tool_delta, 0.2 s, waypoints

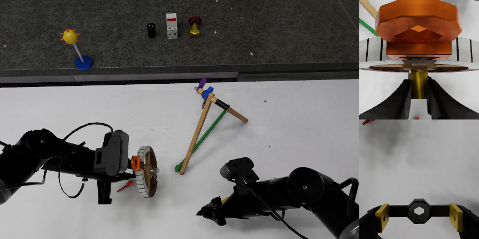R 90 604 94, -57 82 3, 78 53 33, 74. L -107 561 166, 67 74 7, 4 6 -100, 16. Camera 710, 0 88 48, 100 0 0

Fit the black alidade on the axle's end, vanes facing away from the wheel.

R514475495511502526459 L510513499494505497484
